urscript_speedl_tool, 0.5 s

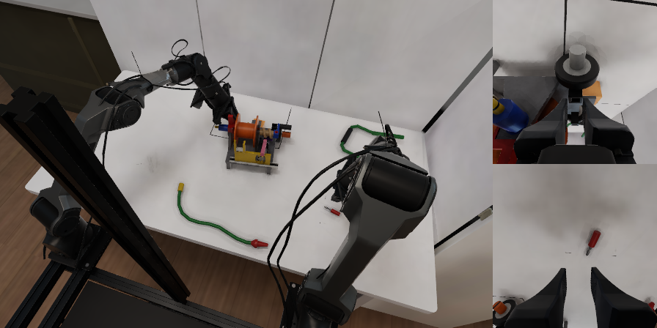R 251 727 410, -17 98 12, -27 7 -96, 30. L -40 713 683, 50 86 -7, 16 -1 99, 18. Camera 799, 0 82 57, 100 0 0

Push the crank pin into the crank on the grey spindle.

speedl(in_tool([0.033, 0.024, 0.006, -0.01, -0.04, 0.26]), a=5) # right
rq_move(182) # right
speedl(in_tool([0.000, 0.000, 0.001, 0.00, 0.00, 0.00]), a=5) # left
rq_move(255) # left
